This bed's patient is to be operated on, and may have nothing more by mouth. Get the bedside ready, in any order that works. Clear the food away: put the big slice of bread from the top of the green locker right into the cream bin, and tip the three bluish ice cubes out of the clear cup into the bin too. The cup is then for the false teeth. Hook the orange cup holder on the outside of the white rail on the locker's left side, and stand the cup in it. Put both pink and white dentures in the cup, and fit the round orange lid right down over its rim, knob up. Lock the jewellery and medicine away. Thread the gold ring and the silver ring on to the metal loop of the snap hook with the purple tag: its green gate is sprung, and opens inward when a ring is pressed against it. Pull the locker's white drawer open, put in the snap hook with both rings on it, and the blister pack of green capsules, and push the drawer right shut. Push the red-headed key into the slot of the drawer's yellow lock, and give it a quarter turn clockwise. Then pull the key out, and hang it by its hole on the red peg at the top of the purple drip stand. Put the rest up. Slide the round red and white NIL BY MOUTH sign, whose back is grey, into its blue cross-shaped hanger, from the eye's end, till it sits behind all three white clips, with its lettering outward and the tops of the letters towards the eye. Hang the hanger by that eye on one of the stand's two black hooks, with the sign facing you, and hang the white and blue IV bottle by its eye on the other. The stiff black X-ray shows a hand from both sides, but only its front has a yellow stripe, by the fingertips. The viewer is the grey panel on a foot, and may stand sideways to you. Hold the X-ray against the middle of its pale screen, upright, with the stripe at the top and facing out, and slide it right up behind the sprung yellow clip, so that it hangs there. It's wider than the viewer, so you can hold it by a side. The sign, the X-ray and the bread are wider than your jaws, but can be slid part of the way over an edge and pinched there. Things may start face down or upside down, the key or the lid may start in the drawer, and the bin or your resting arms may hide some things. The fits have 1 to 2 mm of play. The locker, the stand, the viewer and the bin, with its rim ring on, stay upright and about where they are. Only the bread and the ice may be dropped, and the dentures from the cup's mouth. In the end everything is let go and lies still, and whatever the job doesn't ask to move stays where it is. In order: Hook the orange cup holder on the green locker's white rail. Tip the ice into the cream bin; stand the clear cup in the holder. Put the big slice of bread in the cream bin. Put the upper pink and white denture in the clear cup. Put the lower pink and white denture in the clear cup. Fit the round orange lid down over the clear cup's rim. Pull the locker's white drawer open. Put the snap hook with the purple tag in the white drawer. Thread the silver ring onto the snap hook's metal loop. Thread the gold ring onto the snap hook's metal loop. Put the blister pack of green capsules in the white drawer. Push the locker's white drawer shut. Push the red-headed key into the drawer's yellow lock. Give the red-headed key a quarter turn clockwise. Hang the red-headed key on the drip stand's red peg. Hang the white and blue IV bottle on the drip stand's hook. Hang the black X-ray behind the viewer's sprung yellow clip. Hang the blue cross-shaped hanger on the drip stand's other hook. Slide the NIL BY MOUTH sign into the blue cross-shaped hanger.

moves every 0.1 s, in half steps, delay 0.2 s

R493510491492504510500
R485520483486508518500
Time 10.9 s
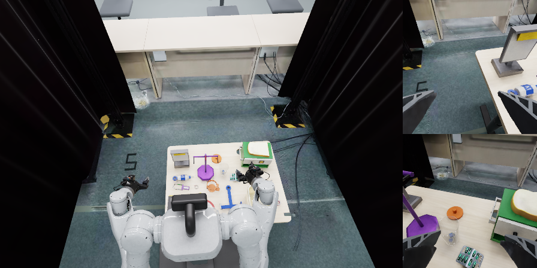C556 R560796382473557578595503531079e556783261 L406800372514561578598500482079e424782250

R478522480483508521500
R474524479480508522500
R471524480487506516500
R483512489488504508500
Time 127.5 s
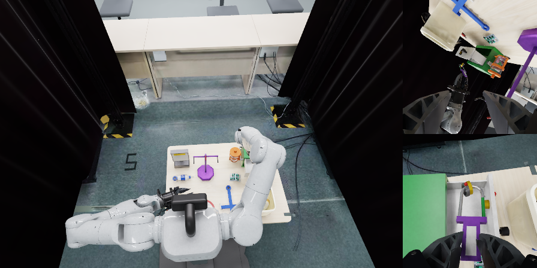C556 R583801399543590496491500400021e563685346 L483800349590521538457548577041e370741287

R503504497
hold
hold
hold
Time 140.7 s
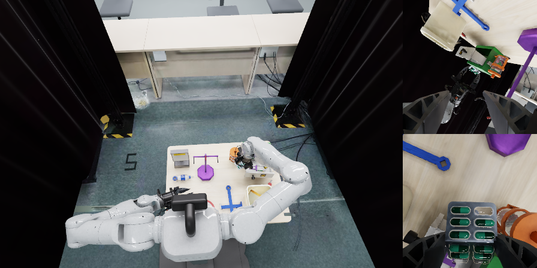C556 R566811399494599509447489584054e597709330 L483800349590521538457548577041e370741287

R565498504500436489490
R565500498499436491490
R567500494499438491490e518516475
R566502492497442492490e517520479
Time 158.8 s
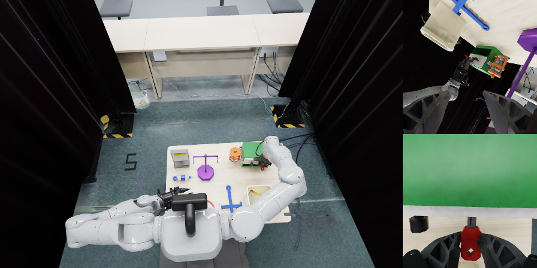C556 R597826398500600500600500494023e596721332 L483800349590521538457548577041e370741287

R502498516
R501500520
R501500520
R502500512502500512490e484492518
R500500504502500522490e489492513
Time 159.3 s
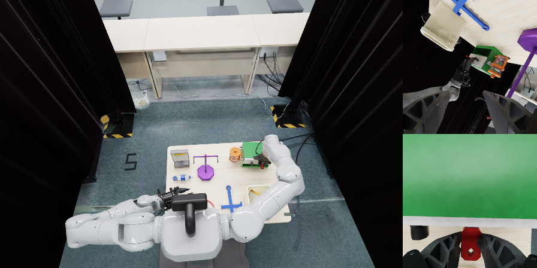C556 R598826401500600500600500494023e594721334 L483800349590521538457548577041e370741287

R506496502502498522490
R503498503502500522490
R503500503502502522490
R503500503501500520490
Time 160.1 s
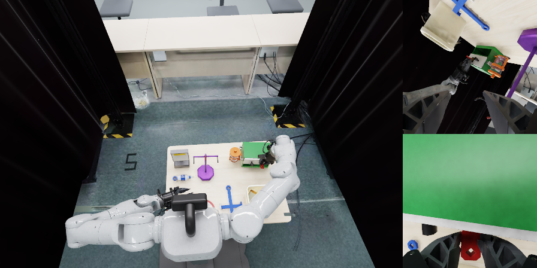C556 R597826401473596501596527495023e590725338 L483800349590521538457548577041e370741287

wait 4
R501498503503500499517
R501498503503500499517
R499498502502500501514
hold
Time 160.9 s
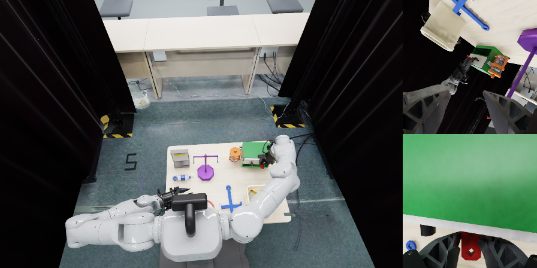C556 R598826402474597502597526495037e590724338 L483800349590521538457548577041e370741287

R497502497
R497502497
R497500497
R497500497
R498502495
R500502496
hold
hold
R497502497
R497502497
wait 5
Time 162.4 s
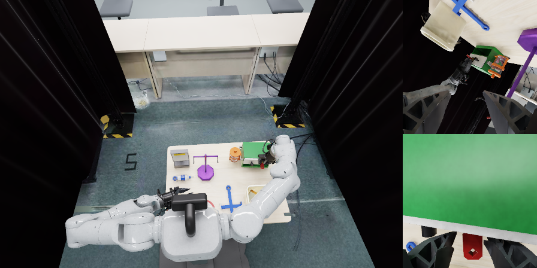C556 R597826402474597502596526495039e592724337 L483800349590521538457548577041e370741287

hold
R501500498509502493500
R501500498519504484500
R491492501530504484500
R488492502535504482500
R490494498536502475500
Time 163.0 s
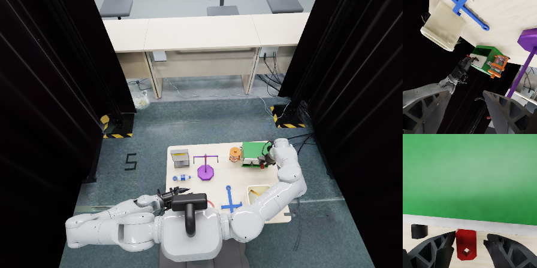C556 R599827402485598515599515495039e598721328 L483800349590521538457548577041e370741287

R488494497534500473500
R486494497532498463500
R489498496528498455500
R485502494522494451500
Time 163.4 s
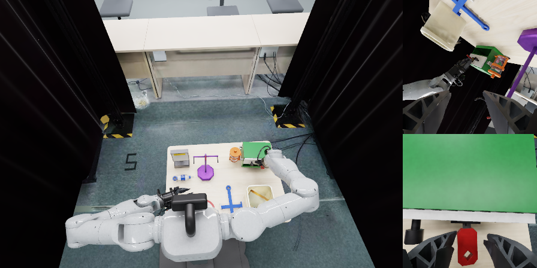C556 R600826402510591540600492495040e605720317 L483800349590521538457548577041e370741287

R489508489515492446500
R488510491508490441500
R490510492505492439500
R492512493498494439500e449544574
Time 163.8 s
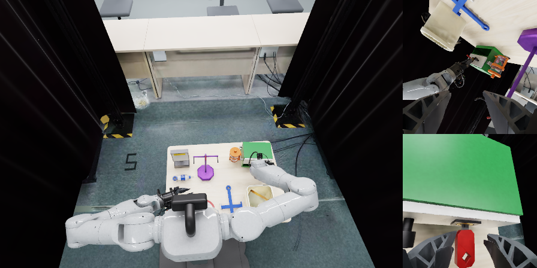C556 R599824402543573553588453494040e602722322 L483800349590521538457548577041e370741287

R494514493495496438500e439558573
R493512497496498440500
R493512497493498441500
R494510500495496448500
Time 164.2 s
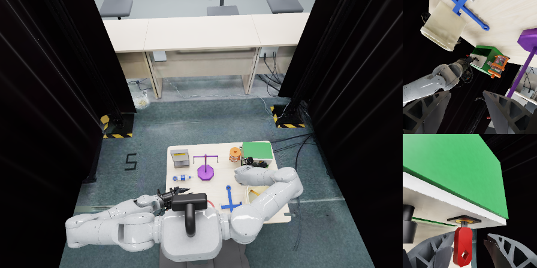C556 R600824401570547554558419495040e590731336 L483800349590521538457548577041e370741287

R494510500495496457500
R498506499496498466500
R494488519501494470500e397500554
R498488516501496486500
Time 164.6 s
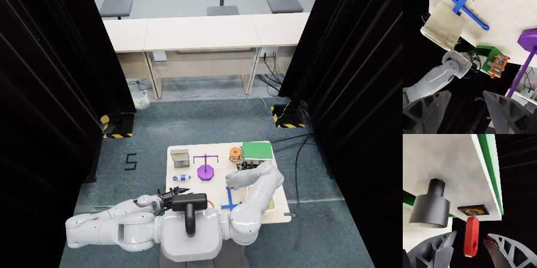C556 R599827399581528551533406499040e576738347 L483800349590521538457548577041e370741287

R495492513501496496500
R500494506
hold
hold
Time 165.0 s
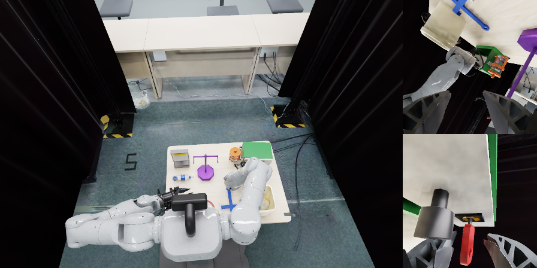C556 R599826401582520553524403499040e565738352 L483800349590521538457548577041e370741287

hold
R499500502501498498460
R499500502501500498460
R500500500500500500475
R500500500500500500492
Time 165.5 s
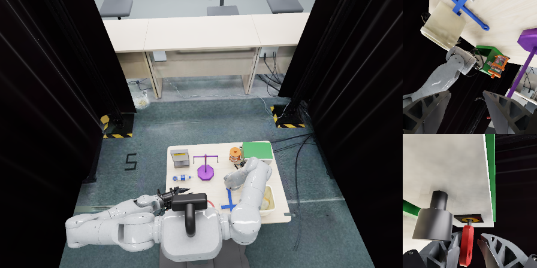C556 R599825401582520553524403499009e565738353 L483800349590521538457548577041e370741287

R500500500500500500492
R500500500500500500492
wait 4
R500500504
R501500509
R500500506499500513492
R500500506500498526492e510452508
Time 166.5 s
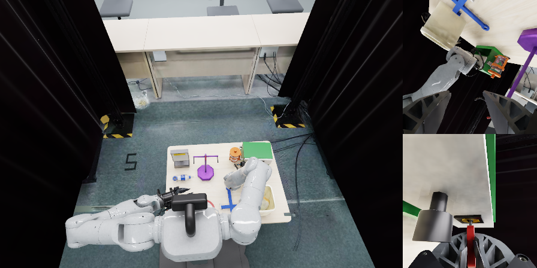C556 R599825402583520553524403499008e565736353 L483800349590521538457548577041e370741287

R500498506505500543493e532424500
R500496506503498553493
R500496506503500557493
R498496506504500560493
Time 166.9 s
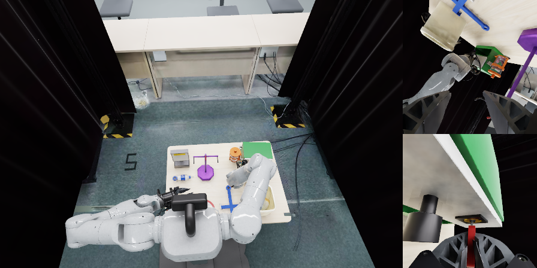C556 R599826402574542553550414498008e572726350 L483800349590521538457548577041e370741287

R498496506504500560493
R500494504504500560493
R500494506505500558493e588476404
R500494506505502558493e582494397
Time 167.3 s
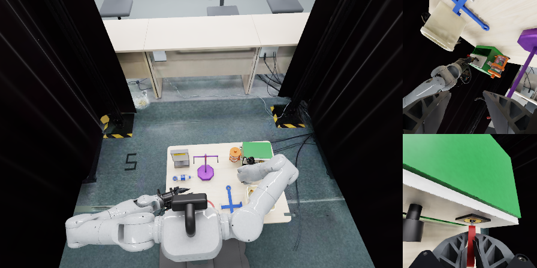C556 R598827402550568554582443497008e589714338 L483800349590521538457548577041e370741287

R500494504506504561493
R500494504506502561493
R500494504506500556493
R502492505505502553493
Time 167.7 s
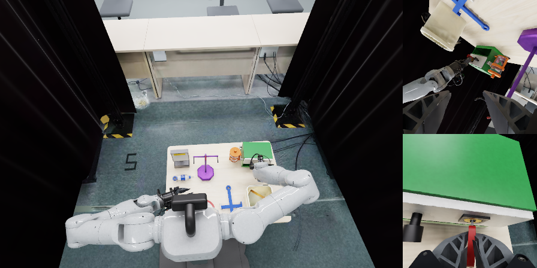C556 R598827402517581556598483496008e603713320 L483800349590521538457548577041e370741287

R502494505503502542493
R502494505503502529493
R502494505503500514493e504512489
R502496505
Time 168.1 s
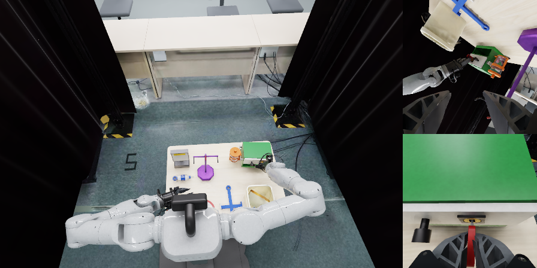C556 R597827402493582557599512495008e607716312 L483800349590521538457548577041e370741287

R500496506
R500496506
R500496506
R500496506
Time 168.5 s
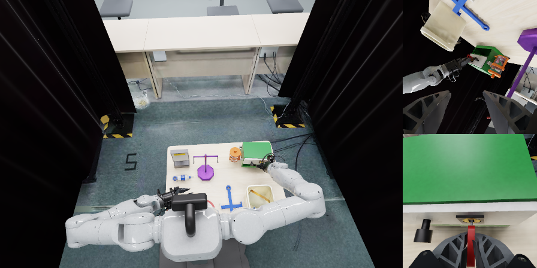C556 R597827402489581557599516496008e607717311 L483800349590521538457548577041e370741287

R500496506
R500496504
R500496504
R500496504
R500496504
R500496504
R500496504
R500496504
R500496504501500498535
R500496504501500498535
R498500499500500500525
R500504494497500501506
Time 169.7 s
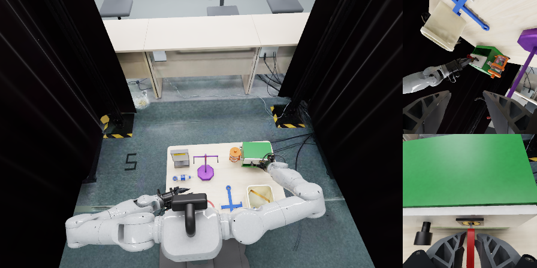C556 R598826403490581558599515496035e607717311 L483800349590521538457548577041e370741287

R500506494
R500506494
R498506493
R499506491
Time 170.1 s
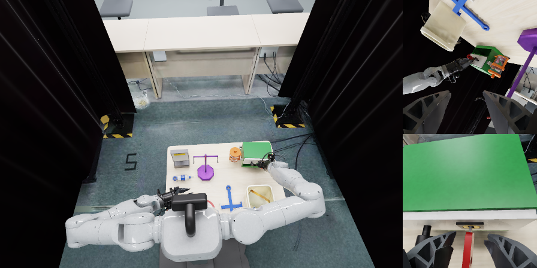C556 R598825404490581558599516495041e607717311 L483800349590521538457548577041e370741287

R499506491
R499508491
R499506491
R499506491
R499506491
R499508491
R499508491
R499506491
R499506491
R501506492
R500506494
R500506494
R500506494
R500504494
R500506494
R502504494
R500504496
R500504496
R501504496
R501504496
R500504496
R500504496
R500504496
R500504496
R500504496
R500502494498500482500
R501502492500500463500
R489494500500498451500
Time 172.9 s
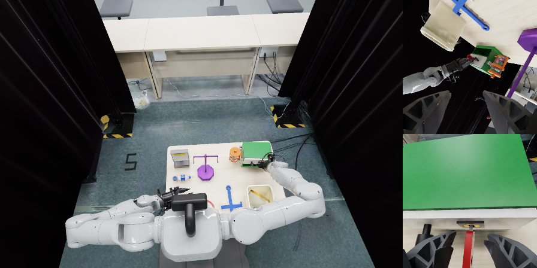C556 R599827402495582557599509494041e606716313 L483800349590521538457548577041e370741287

R489496500498498441500
R486498499494496439500
R487504495494496439500e454510583
R486504499495496438500e444528587
